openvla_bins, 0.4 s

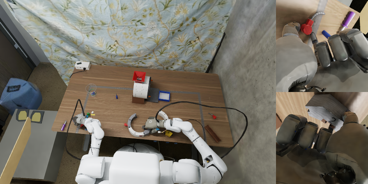R 81 308 1336, -4 52 85, 83 49 -26, 33, tips -37 -151 234, -35 -196 235, -9 -152 134, 12 -153 130, 32 -157 124. L -460 266 1385, -27 69 67, -85 -50 17, 31, tips -54 148 227, -54 189 229, -23 155 127, -2 156 126, 18 164 119. Camera 1329, 1 -54 -84

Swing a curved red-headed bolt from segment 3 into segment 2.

128 128 128 128 128 128 0 128 128 128 128 128 128 128 128 128 128 128 128 128 128 128 128 128 128 128 128 128 82 128 128 128 128 128 128 128 128 128 128 128 128 128 128 128
